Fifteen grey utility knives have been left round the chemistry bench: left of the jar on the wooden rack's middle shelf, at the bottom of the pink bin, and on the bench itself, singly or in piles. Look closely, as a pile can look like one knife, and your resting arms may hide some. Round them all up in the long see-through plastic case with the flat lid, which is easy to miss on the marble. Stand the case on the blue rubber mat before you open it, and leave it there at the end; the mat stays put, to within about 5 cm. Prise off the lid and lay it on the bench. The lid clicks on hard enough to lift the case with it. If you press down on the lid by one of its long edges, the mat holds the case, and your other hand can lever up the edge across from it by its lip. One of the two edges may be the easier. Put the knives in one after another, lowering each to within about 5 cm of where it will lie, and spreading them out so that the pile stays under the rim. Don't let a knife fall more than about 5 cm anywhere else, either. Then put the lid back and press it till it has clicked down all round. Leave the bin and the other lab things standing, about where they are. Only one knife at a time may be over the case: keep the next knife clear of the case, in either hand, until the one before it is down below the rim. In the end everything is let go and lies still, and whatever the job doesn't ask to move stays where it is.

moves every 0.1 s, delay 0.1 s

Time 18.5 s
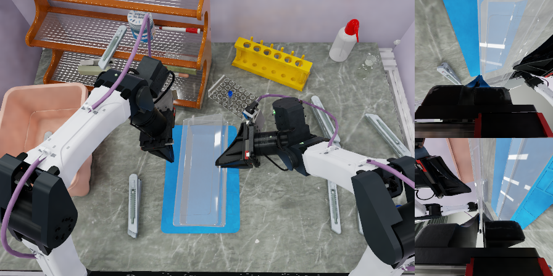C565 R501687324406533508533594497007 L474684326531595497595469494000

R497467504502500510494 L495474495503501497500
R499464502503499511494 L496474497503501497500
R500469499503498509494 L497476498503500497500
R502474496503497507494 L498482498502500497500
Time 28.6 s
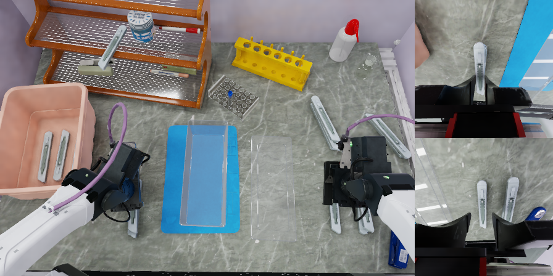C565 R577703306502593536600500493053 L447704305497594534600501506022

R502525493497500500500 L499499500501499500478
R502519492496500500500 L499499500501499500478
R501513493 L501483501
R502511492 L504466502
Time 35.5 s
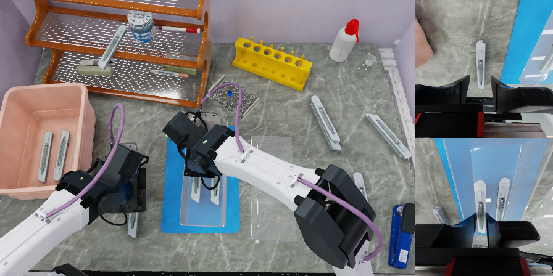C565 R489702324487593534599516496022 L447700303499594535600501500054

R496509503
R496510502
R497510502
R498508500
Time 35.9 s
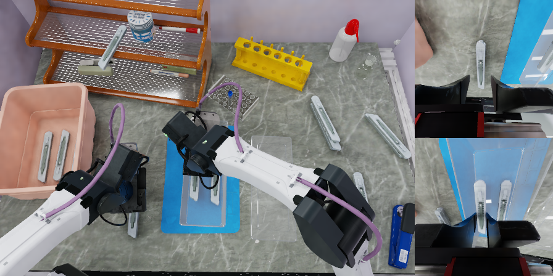C565 R488703325486592535598517495022 L447700303499594535600501500054

R500505499
hold
hold
R500498500
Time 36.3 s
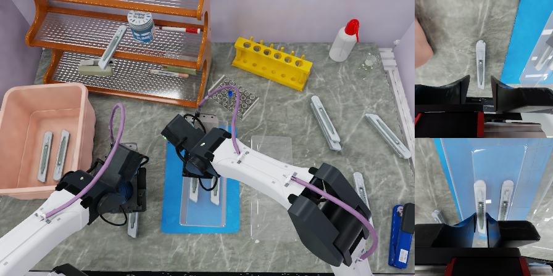C565 R488705325487593535599516495022 L447700303499594535600501500054

R500498500
hold
R500498500
R500498500
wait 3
R500498500500500500514 L500506499
R500498500500500500505 L500513499
R505481500500500500505 L501518500
R509463500 L502519502
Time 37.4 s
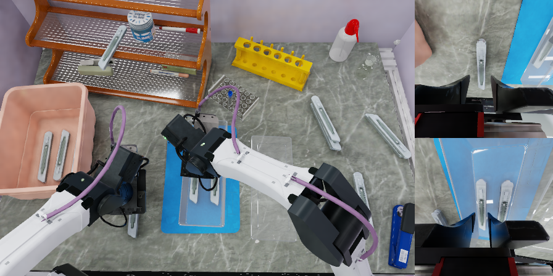C565 R488705325487593535599516495031 L447701302498594535600502500054

R520445506500499500526 L503512505
R529428513502498501527 L504506506503500499500
R548438524502495501520 L504501507503500499500
R566458530501492498500 L503500506
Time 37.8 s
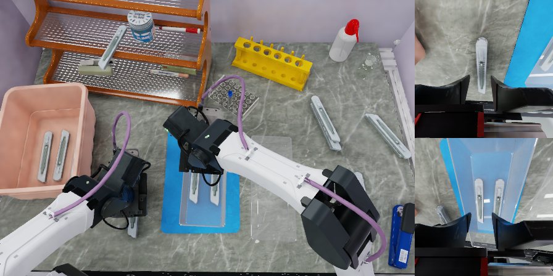C565 R493695326488593536599514495053 L447706301498594534600502500054

R577482531499489496500 L502500504
R579498528498487494500 L502501503
R576504525497485494500 L501501502
R571500527499483496500
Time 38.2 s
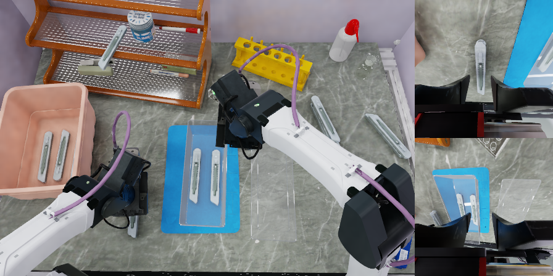C565 R516688337491593536599511497054 L447706302499594535600501500054

R569495530500483497500
R569494531501482498500
R568494532502482498500
R567494533502482498500
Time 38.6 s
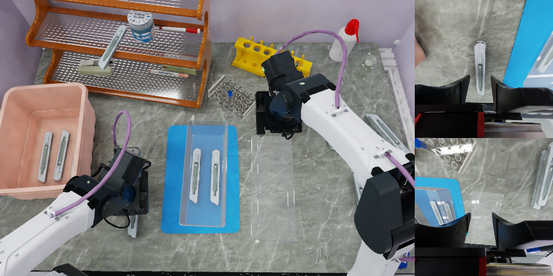C565 R541690347494594533600505505054 L447706303499594535600501500054

R565495535502482498500
R565497538501482498500
R563508535500483497500
R562515531498483497500
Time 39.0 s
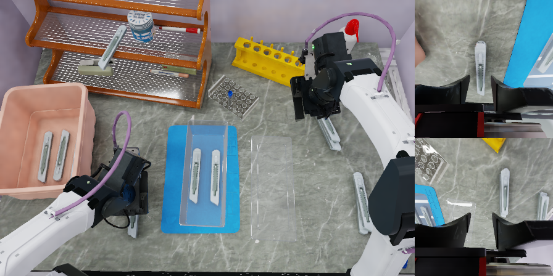C565 R564688357495593536599500514054 L447706303499593535600501500054

R542523520498485499500
R523527513499487501500
R505520506500490502500
R495512506501492503500
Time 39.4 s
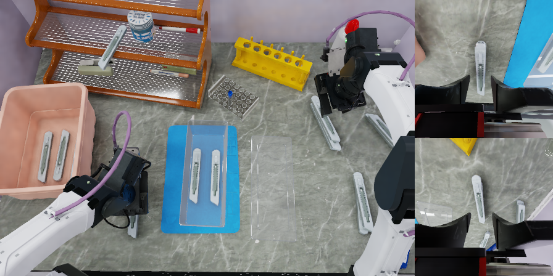C565 R581694363496595532598497522054 L447706303498593535600501500054

R494508504501494504500
R494508503500495504500
R494508502500496504500
R494508502499497504500
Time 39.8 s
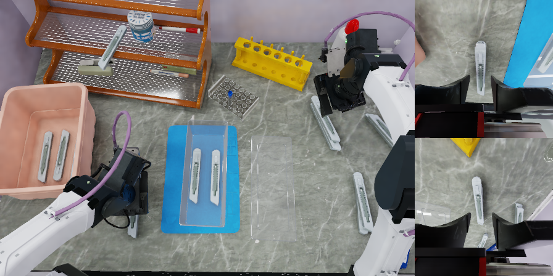C565 R581694363495594534597496525054 L447706303498593535600501500054

R495508501499497503500
R497506500499498502500
R498502500
hold
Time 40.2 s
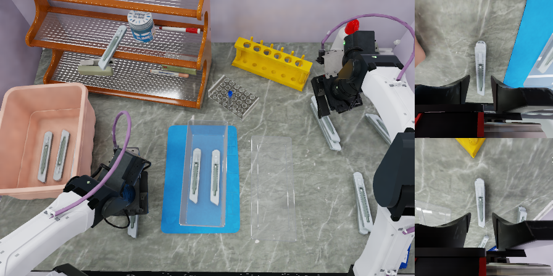C565 R580697364492594532596499527054 L447706303498593535600501500054

hold
hold
hold
R501505499 L500499500500500500460
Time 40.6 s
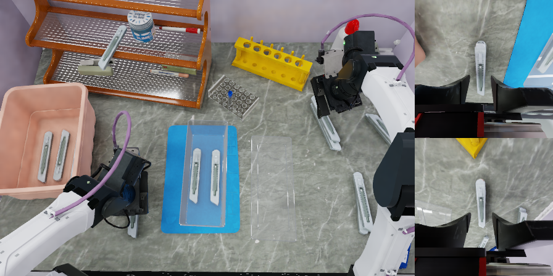C565 R579697364491594533596500528054 L447706303498593535600501500054

R501511498 L500499500500500500460
R501516498 L500500500500500500460
R501517500501501500500 L500500500500500500478
R501509503 L500500500500500500478
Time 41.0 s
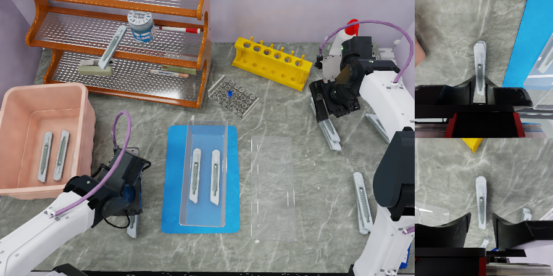C565 R579701362491595531596500528054 L447706303498593535600501501022

R501503505 L500499500500501500478
R500499505 L503480501
R500499504 L506460502
R500500502 L525445512
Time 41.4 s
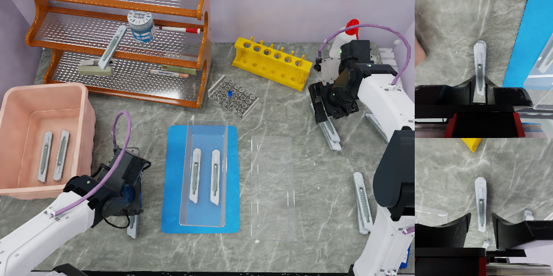C565 R579703363491594532596500528054 L447705302498594534600502500022

L544435524502502498490
L562450530501502498490
L568472530498501500490
L570487529497500502490
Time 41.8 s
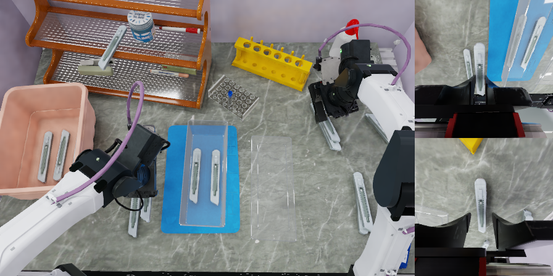C565 R579702363491594533596500528054 L462689310502593537600499496022

L572489532498500501490
L570493534501500500490
L565500534
L542522522
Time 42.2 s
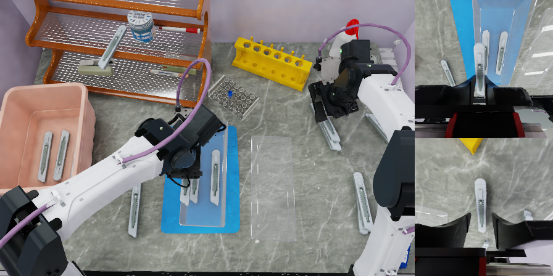C565 R579702363491594533596500528054 L485689320502594535600501493022

L522540512
L507541505
L505536506503499498490
L507521508503500497490
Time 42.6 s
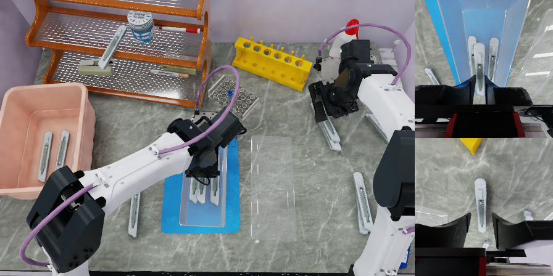C565 R579702363491594533596500528054 L492700321499595532600503494022

L508509510504500497490
L508501509504500497490
L506499507503500498490
L504500505
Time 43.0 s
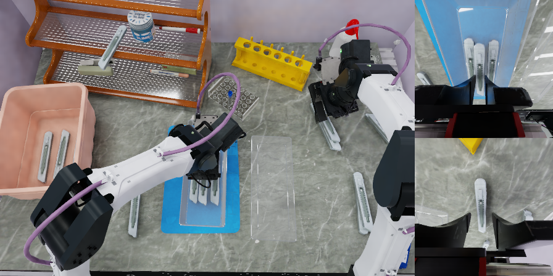C565 R579702363491594533596500528054 L493704322500594534600502494022

L503500504
L502500504
L501500503
L501500502
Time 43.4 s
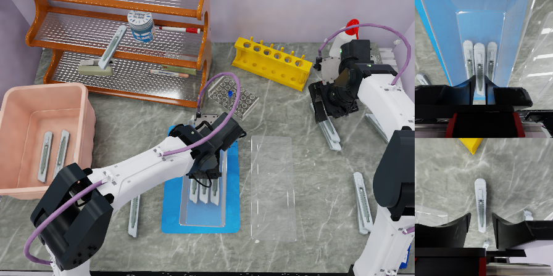C565 R579702363491594533596500528054 L493704323501594535600501494022

hold
hold
hold
hold
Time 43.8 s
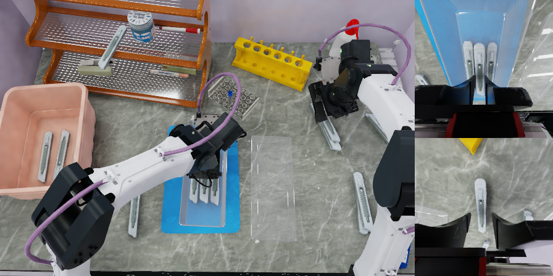C565 R579702363491594533596500528054 L493704323501594535600501494022

hold
R500500500500500500460 L501499501500500500514
R500500500500500500460 L501499501500500500505
R500500500500500500460 L501499501500500500505
R500500500500500500479 L501498501
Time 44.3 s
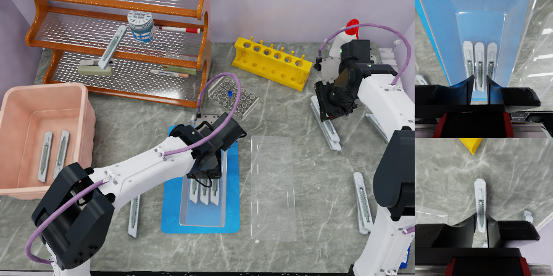C565 R579702363491594533596500528022 L493704323501594535600501494029

R500500500500500500479 L501498501
R500500500500500500479 L501498501
hold
L499480500
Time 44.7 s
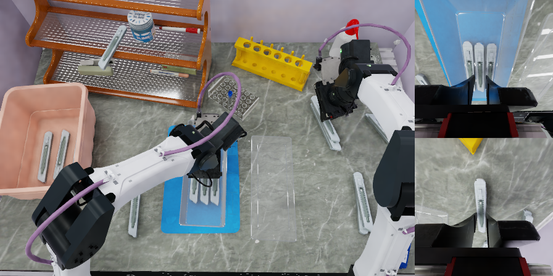C565 R579702363491594533596500528022 L494704324501593535600501494027

L498462499
L489442495500500500526
L479430488499500500526
R497483498 L452448473499499501520
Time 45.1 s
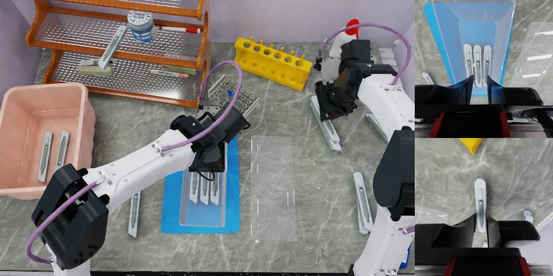C565 R579702363491594533596500528022 L495696325502593536600500494043

R494465497500501500490 L433465464
R476454487500503501490 L417490458498498502500
R458444480501505501490 L412508456497499503500
R438451469501507501490 L419518459497500502500
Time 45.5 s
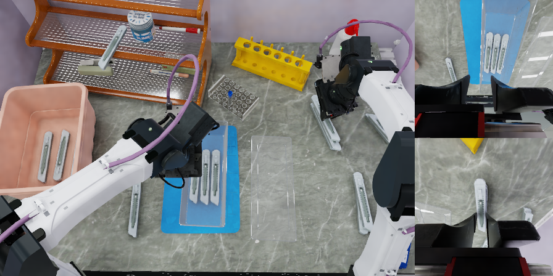C565 R577699362491595531597501526022 L477684317500593537600500499053

R429457463502508502490 L425521462
R429468459502511502490 L441531470500503498500
R434480456500513502490 L455541476500504497500
R437484459500515502490 L477546485500506497500
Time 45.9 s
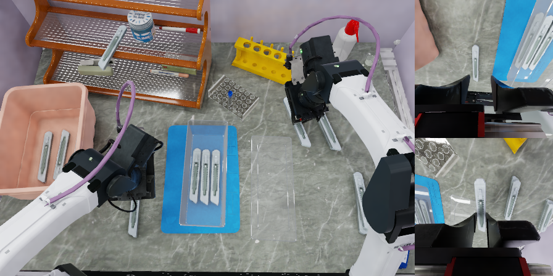C565 R553690353490594532597502524022 L451691306495593535600504504053

R437484461501515502490 L491545493500506497500
R437481462502515502490 L502528501502506496500
R437480462502515502490 L505516504503505496500
R438479462502516502490 L504509502501504496500
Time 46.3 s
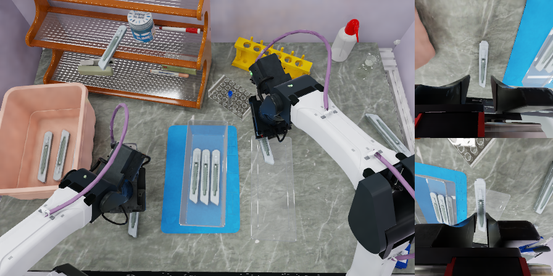C565 R530690342491595531599504516022 L446701303495594535600504501053

R438478464502516502490 L503508498500503497500
R436477468503516503490 L501509495498503497500
R435481470503516502490 L500509493498502498500
R444501473501515501490 L500507493498502498500
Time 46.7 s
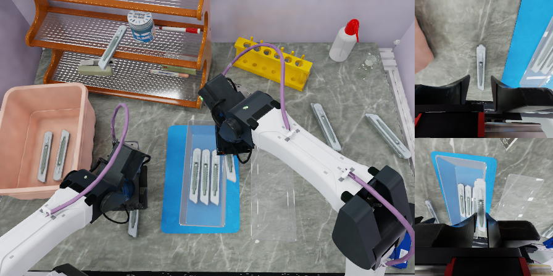C565 R507685330490594533599507508022 L447702305498593537600502500053

R453516476500514499490 L500504496
R472531487500512498490
R483539498502509498490
R490532507504507500490 L500498500
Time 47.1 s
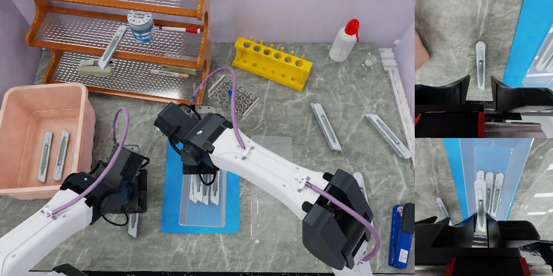C565 R490693321493595531600507500022 L447704303499594535600501498053

R491527509505505501490
R493515508504503501490
R495506508504502501490
R498500506504501500490
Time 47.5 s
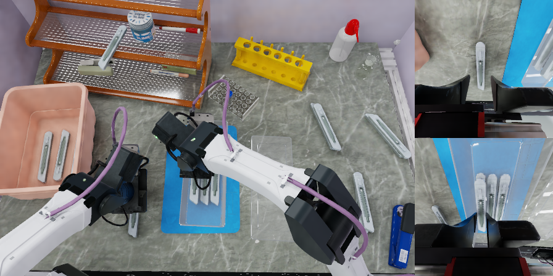C565 R488701322494595532600508495022 L447703304500593536600500498053

R500499504503501499490
R502499503503501498490
R503499503502501498490
R502499502
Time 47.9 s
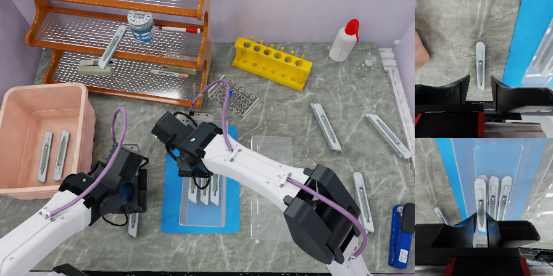C565 R488701323494594533600508495022 L447703304500593536600500498053

hold
hold
hold
hold
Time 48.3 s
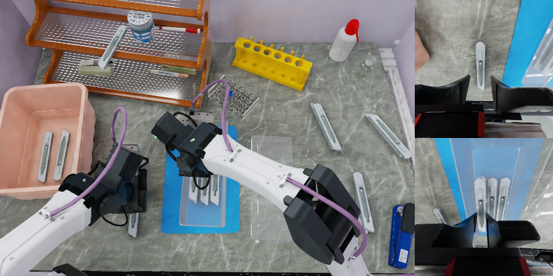C565 R488701324495594534600507495022 L447703304500593536600500498053

hold
hold
hold
hold
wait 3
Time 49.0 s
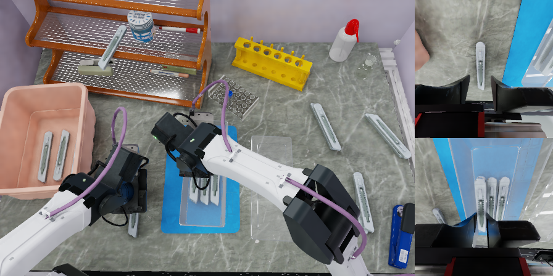C565 R488702323496594534600507495022 L447703303500593536600500498053

R499498501
R499498501
R499499501501500501514 L500506500
R499499501501500500506 L500513501
R504482500500500500505 L501518501
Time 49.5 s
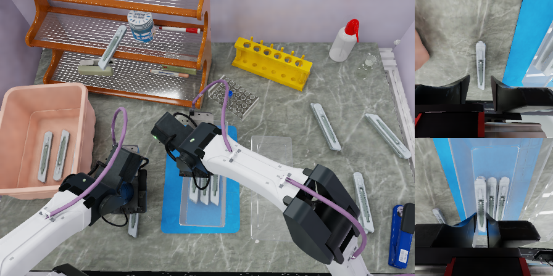C565 R488701323496594534600507495027 L447704303500594535600501498053

R508465500 L503519504
R525455507500498500526 L504514507
R542451512501497500526 L505507509
R563462520501494499519 L505502510503500499500
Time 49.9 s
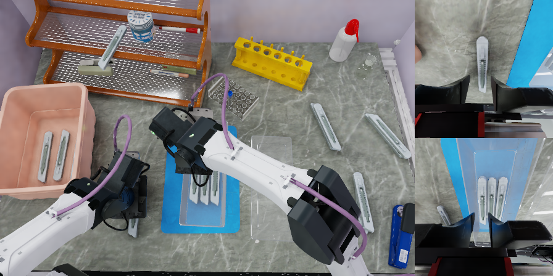C565 R489696324496594534600506495043 L446709301499594533600502498053

R576474526500493499500 L504501509
R581491526499490498500 L503502508
R577501526499488498500 L503501508
R571504527500485499500 L503501507
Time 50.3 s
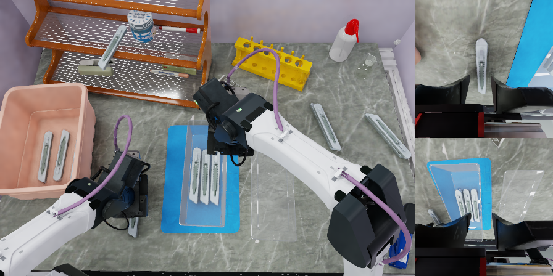C565 R513688333499594534600503495053 L446709302499594534600501498053

R567500528501484501500 L502499505
R566497530503484502500 L502499504
R567497530503484502500 L501499503
R567498529503483501500 L501499502
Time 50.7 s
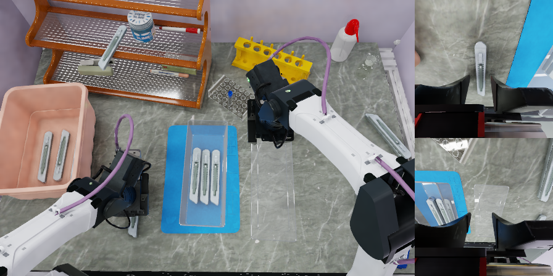C565 R537690341499595531600501502053 L447710303499594535600501498053

R567498529503483501500
R567500529503483501500
R566501531503483501500
R562508533503483501500
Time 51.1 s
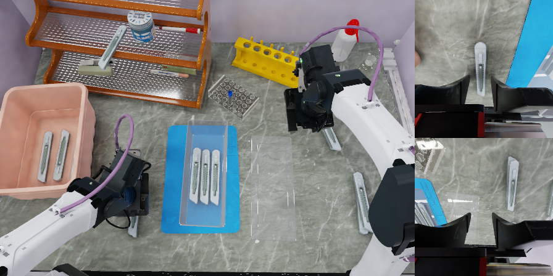C565 R561690349498595531600499509053 L447710303499594535600501498053

R558515534503484501500
R539524523502486501500
R521528516502488502500
R504519511503490503500
